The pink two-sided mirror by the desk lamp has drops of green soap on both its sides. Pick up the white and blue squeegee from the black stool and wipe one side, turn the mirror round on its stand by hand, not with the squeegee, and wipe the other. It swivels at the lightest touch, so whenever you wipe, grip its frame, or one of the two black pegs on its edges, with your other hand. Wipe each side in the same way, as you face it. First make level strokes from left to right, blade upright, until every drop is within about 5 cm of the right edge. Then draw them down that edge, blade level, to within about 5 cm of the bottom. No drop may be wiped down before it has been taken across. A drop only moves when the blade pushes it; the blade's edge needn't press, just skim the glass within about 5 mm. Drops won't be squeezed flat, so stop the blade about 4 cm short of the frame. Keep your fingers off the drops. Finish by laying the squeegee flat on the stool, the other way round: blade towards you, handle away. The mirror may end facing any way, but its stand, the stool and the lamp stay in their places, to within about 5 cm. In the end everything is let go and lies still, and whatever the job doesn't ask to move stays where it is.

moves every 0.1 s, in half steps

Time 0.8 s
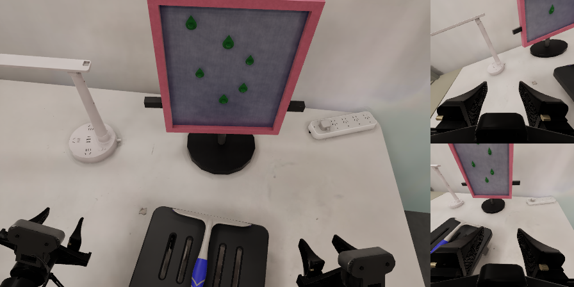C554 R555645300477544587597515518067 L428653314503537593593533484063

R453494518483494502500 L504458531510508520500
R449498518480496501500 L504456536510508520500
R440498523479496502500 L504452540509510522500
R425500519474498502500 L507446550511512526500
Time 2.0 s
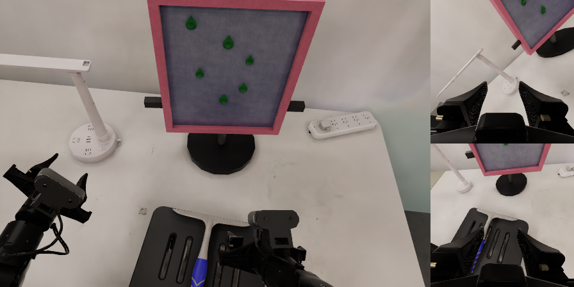C554 R521650302475573564596524511067 L431637333507528596569568475063

R442520486488518493500 L514472551510512520500
R430524481488522493500 L518470560511514523500
R452516488492516493500 L513474545509512518500
R455518484494518492500 L517476548510512520500
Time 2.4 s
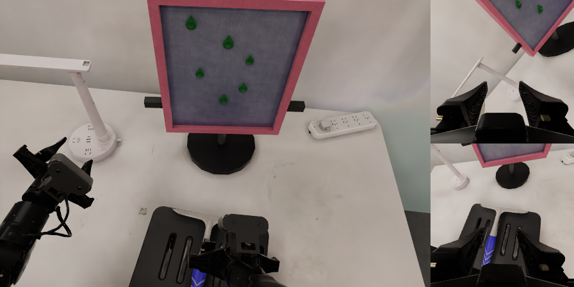C554 R510654299482578560598522501067 L433634341511526596559576473063

R447524479497522490500 L518478556511514522500
R441528475497526490500 L522478563511516523500
R447528474500526491500 L526480572514518524500
R455524477502524490500 L531486581514522529500
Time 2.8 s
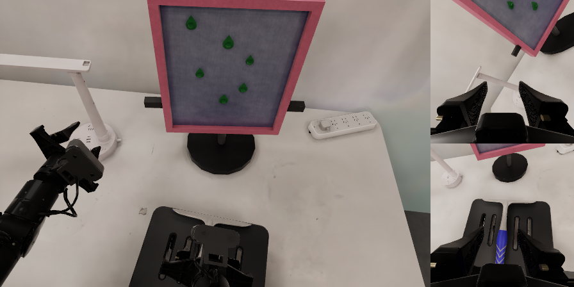C554 R500659294493580559598518488067 L436634352516525595545584470063

R471518485503518492500 L524488564511518523500
R488508495504512494500 L527492565513520522500
R500500500505506496500 L532500571514522524500
R504496503505504496500 L528500562512520521500
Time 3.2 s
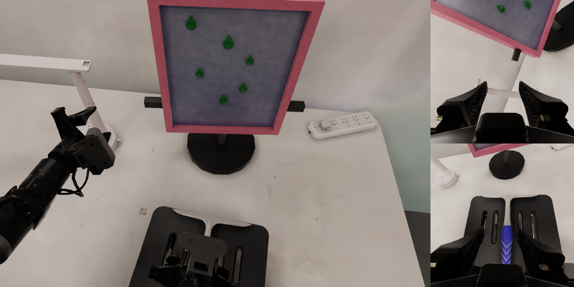C554 R497661293498580560597516482067 L441634363524523594528591471063

R503496505 L532506560514520520500
R503496505 L534514566515524522500
R502498504 L531514558513520518500
R504498503 L534520557513522518500
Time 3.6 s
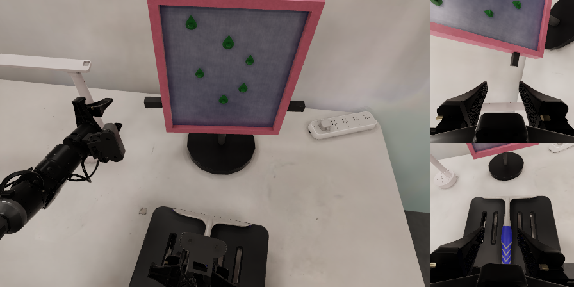C554 R497661293499580561597515482067 L446638372533521592514595473063

L537528558516524519500
L534526550515524517500
L531528545514522515500
L527526538512520512500
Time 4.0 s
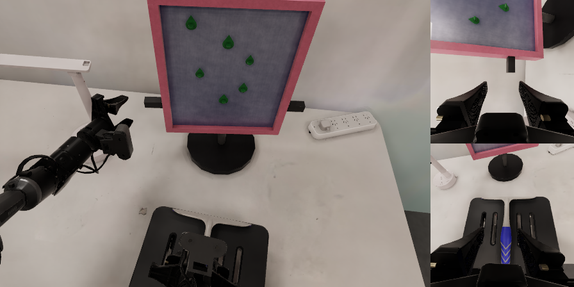C554 R497661293500579561597514482067 L451644380542519589501598479063

L526524534513518509500
L520522528511514508500
L514514520509510505500
L512510516508508503500
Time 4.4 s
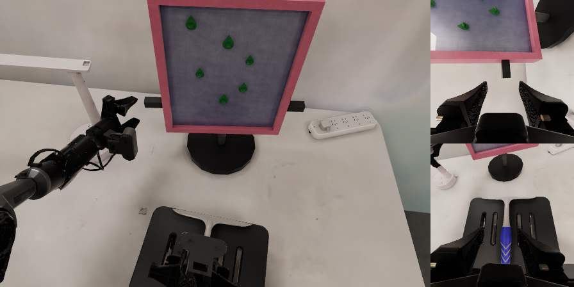C554 R497661293500579561597514482067 L454649384548518586495598483063

L512508514507508501500
L511508513505508502500
L510508511505508502500
L508508512505508502500
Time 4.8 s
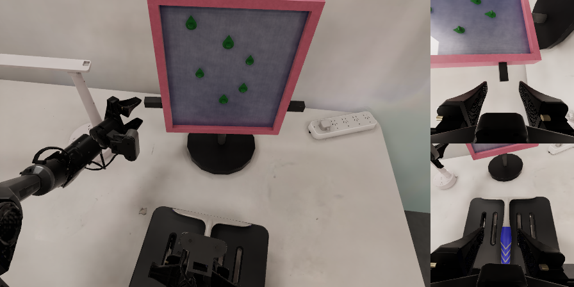C554 R497661293500579561597514482067 L456651386551517584492599485063

L508508512505506502500
L507506510504506500500
L505502506
L503498505
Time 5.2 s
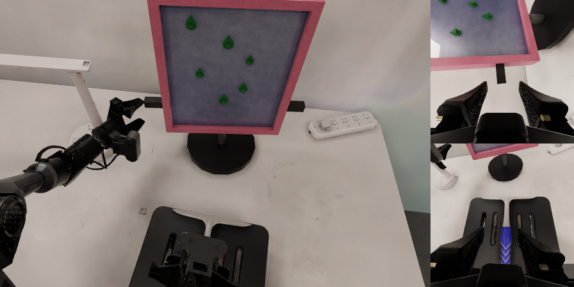C554 R497661293500579561597514482067 L457653387553516583490599487063

L500496504
L500494504
L500496504
L502496504
L501496502
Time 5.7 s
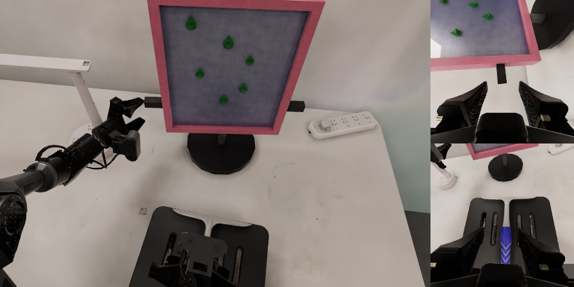C554 R497661293500579561597514482067 L457652387554516583491599488063

hold
hold
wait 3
R502518499496500495500 L512500514503500496500
R504536498494500492500 L523500529506500495500
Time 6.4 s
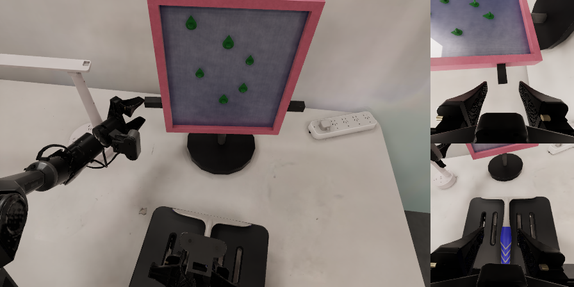C554 R497662293501579561597513482067 L457652388554514583492599488063

R505554497491500487500 L535500543507500492500
R508568494488500484500 L546500549512500492500
R508566494487500486500 L543498543510500493500
R509558496488500488500 L535498536508500494500
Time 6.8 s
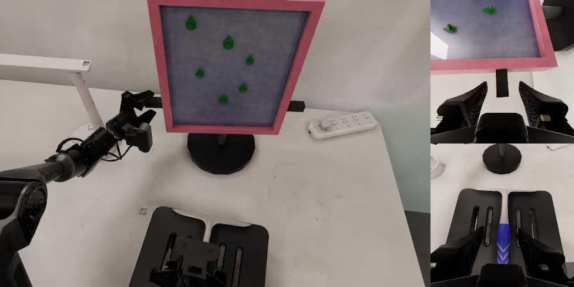C554 R498670292508582557598504481067 L463653396555508583496600493063

R505536497490500494500 L521496521505500497500
R504522498494500496500 L512496510
R504512498495498498460 L507496501503500501460
R503510501496498500460 L506496499502500499460
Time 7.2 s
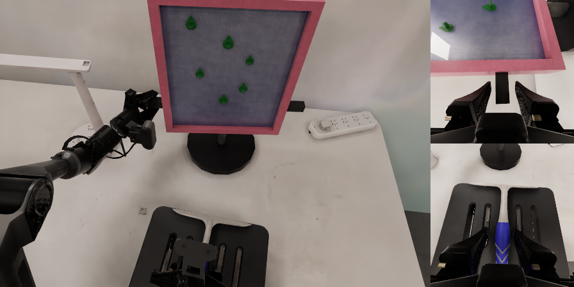C554 R499673292510582556598502481042 L465653398555507583497600494037

R502508499496500500460 L506496499502500499471
R502508499496500502468 L506496499502500499491
R502508499498500501472 L504500500501500502495
R502508499497500499472 L504502500501500502495
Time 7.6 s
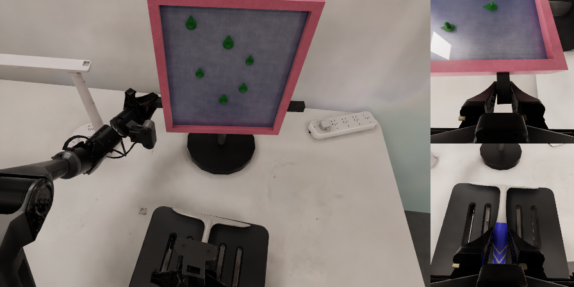C554 R499673292510583556598501481029 L465653398555506584497600495023

R504506500497500499472 L504502500
R504506500 L504500498500500500506
R504506498 L504500498
R504484500 L505502478
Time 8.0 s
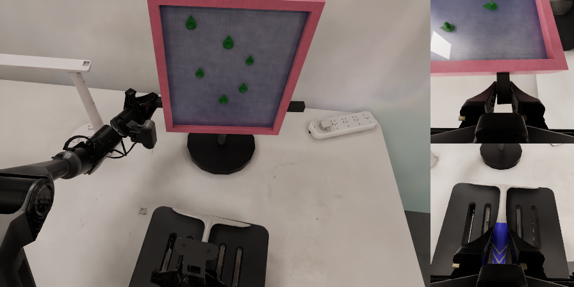C554 R499673292509583555598501481029 L465653398554506584497600495023

R507462501 L507502459
R517446512504496503490 L509502437
R528432524510494506490 L514502424
R544442545511488499490 L519502424
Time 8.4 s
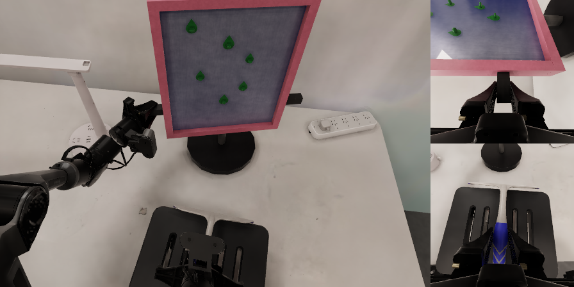C554 R502668294507584554599503483029 L465653390553505585500600493023

R557460557508482489490 L522500431503502505500
R554472560506478486490 L522500440
R554476560506476484490 L525500446
R553474563506472484490 L527500447503502505500
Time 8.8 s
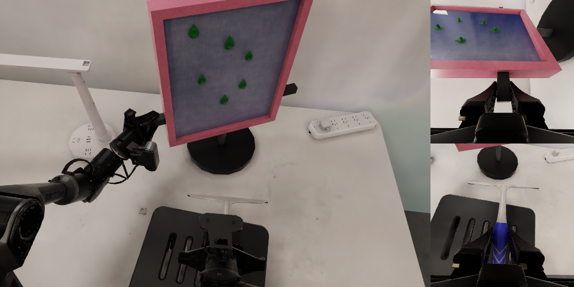C554 R513666303509583555600494493029 L468653381552506585500600493023

R555474567507472483490 L529500446
R537476549507478488490 L524498457
R535472550508476489490 L524498464504504503500
R541466556510472488490 L524498468
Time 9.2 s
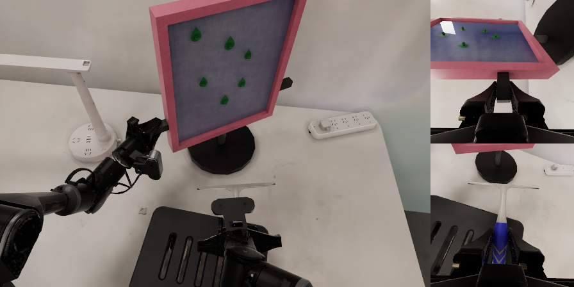C554 R521665311509583556599486505029 L470653376551506586500600493023

R550462567512468488490 L525498465504504505500
R532466547511478490490 L522498472503504505500
R530462548513476491490 L519498480503506505500
R534454555515474490490 L515498486503506505500
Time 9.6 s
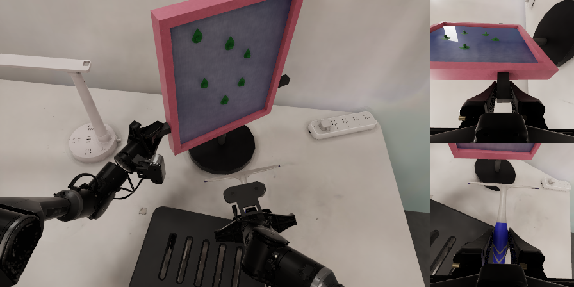C554 R529663319507581558596479517029 L471653373550505587500600494023

R539450561517470489490 L514498487503506505500
R538444564521468488490 L514498487503506505500
R536440565524468486490 L514498487503506505500
R526444554522472489490 L513498489502506504500
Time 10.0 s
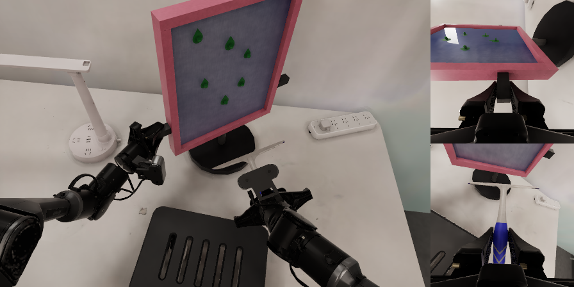C554 R537658329503576565591470530029 L472653372550506586499600494023

R526438554524470486490 L510498493
R526430558528468484490 L507498496
R517436548526474489490 L505498497
R513428549530474488490 L504498498
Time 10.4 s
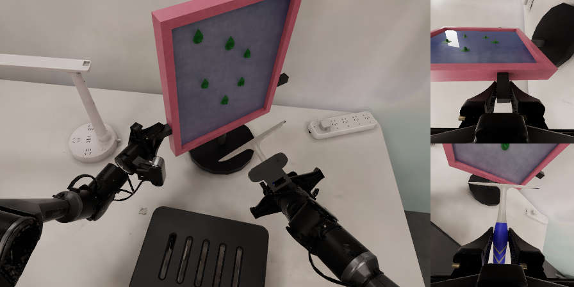C554 R543653337500570572582459540029 L472653372551506586498600494023

R515418553533472486490 L504498500
R516410559538468482490 L504498500
R514404560541466480490 L504498500
R508404556542468477490 L503498501
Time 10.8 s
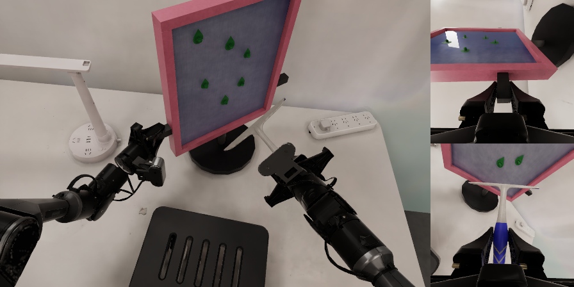C554 R548645345495559581569444545029 L472653372551506586498600494023

R503404552542470477490 L503498501
R499406547542470477490 L503498501
R496410546543470474490 L503498501
R490418543543470474490 L503498501
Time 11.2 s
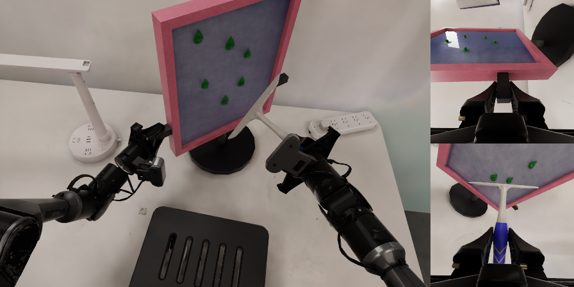C554 R550635353489544589553427543029 L472653372551506586498600494023

R484422541541472475490 L503498501
R479428539543474474490 L503498501
R476430536544474472490
R467438532544474472490 L503498501
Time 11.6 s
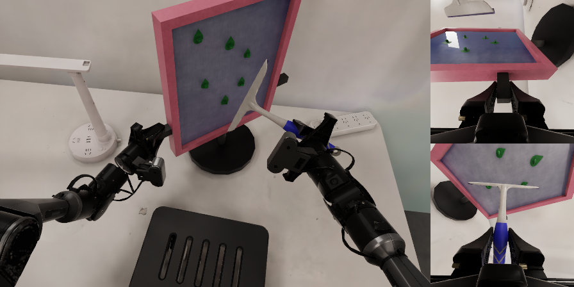C554 R548630359481529594534412534029 L472653372551506586498600494023

R463442529545476474490 L503498501
R456456524544478476490 L503498501
R450470520544478476490 L503498501
R444488512540480476490 L503498501
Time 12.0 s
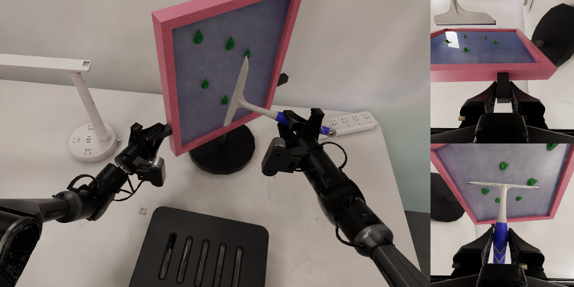C554 R543628363473514595516403519029 L472653372551506586498600494023

R442496504535482481490
R444494499531486485490 L503498501
R454486498522490491490 L503498501
R462484496518492496490
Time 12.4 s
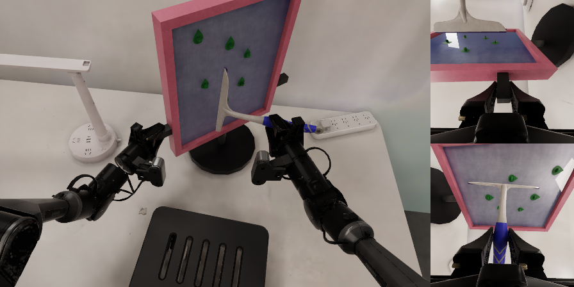C554 R537632363468507594504400509029 L472653372551506586498600494023

R467484496514492497490
R471486494514494497490 L503498501
R471486494513494498490 L503498501
R471484494513494500490 L503498501
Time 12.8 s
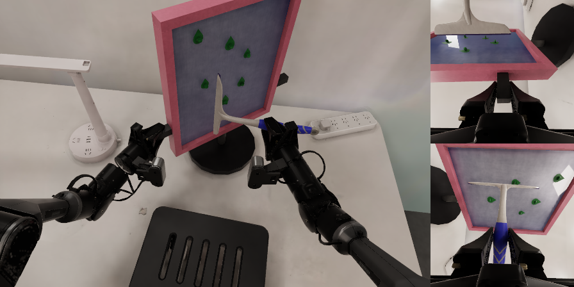C554 R535634363467505594500400505029 L472653372551506586498600494023

R471484494512494501490
R471484494512494501490 L503498501
R476480496510494502490 L503498501
R480476496508496503490
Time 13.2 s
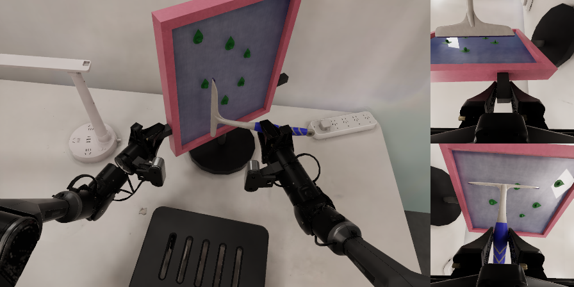C554 R533636363466504594498400504029 L472653372551506586498600494023

R483474497508496503490
R483472497509496505490
R483474497507496505490 L503498501
R483474497507496505490 L503498501
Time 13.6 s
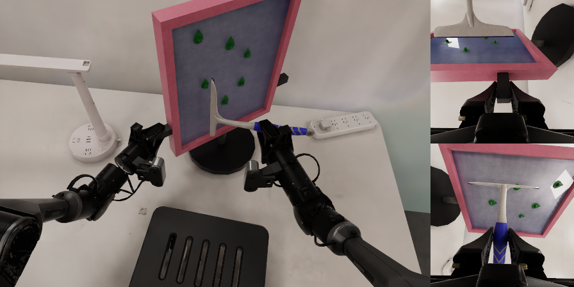C554 R532635362465503594498400503029 L472653372551506586498600494023

R486476498506496504490 L503498501
R491478500506498504490 L503498501
R496482500 L503498501
R497488499 L503498501
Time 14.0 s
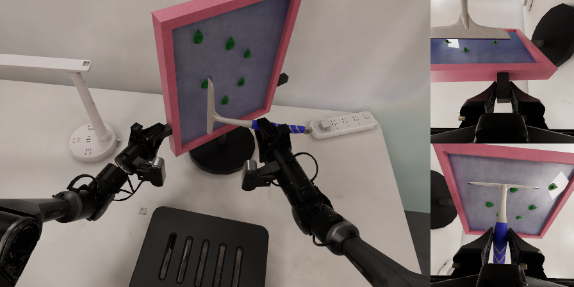C554 R531633362464501593499400500029 L472653372551506586498600494023

R500492500
R500496500 L503498501
L503498501
L503498501
L503498501
R487500504
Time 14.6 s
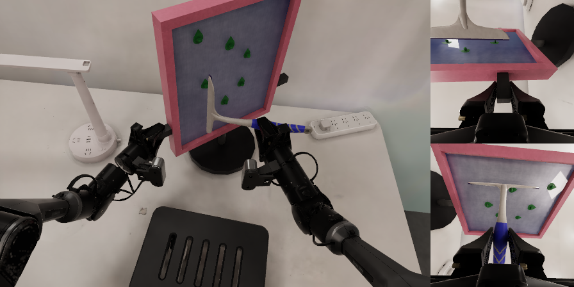C554 R531633362464500593500400500029 L472653372551506586498600494023

R474500511497500499490 L500500500
R461504521
R456516528494502496490
R464526531493502495490
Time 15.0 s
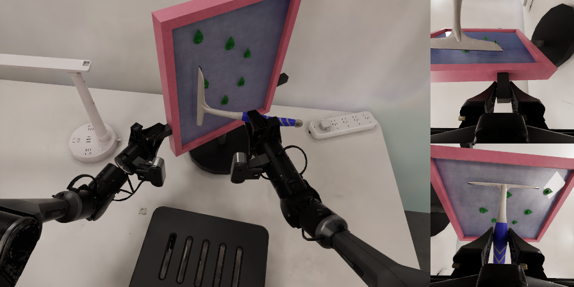C554 R524630365464497593502400498029 L472653372552506585498600494023

R474526528493502495490
R494524523493502495490
R510522520493502495490
R528522524493500495490
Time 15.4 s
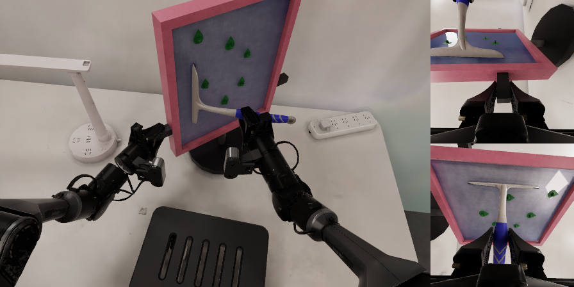C554 R522631368464499593502400499029 L472653372552506585498600494023

R544520532495500494490
R561520543495500494490
R570520548496500495490
R560520540496500495490
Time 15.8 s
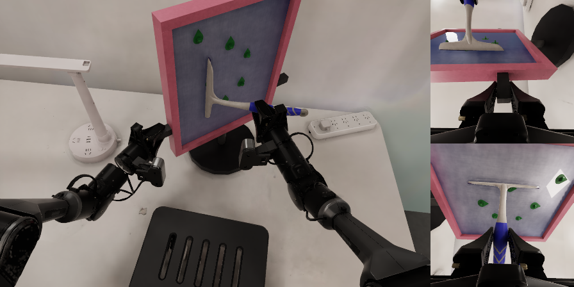C554 R531631374464499593501400499029 L472653372552506585498600494023

R562520541496500495490
R567518545
R567516545
R568514544
